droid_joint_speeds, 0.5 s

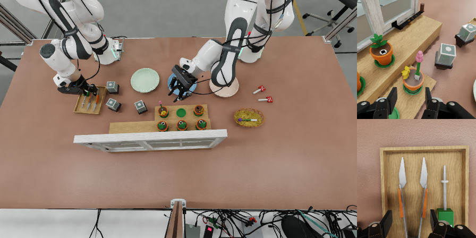R joints 15 -8 -24 -170 -11 167 7, 340 -561 66, 8 -1 -100, -9 -100 0, 62. L joints -76 28 36 -126 51 207 -55, 423 -20 170, 39 -61 -69, -80 -59 7, 48. Camera 823 26 935, -33 -2 -94, 0 100 -2

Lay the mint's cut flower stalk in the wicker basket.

[0.00, 0.00, 0.00, 0.00, 0.00, 0.00, 0.00, 0.30, 0.04, 0.04, -0.08, 0.03, -0.14, 0.06, 0.24, 0.45]
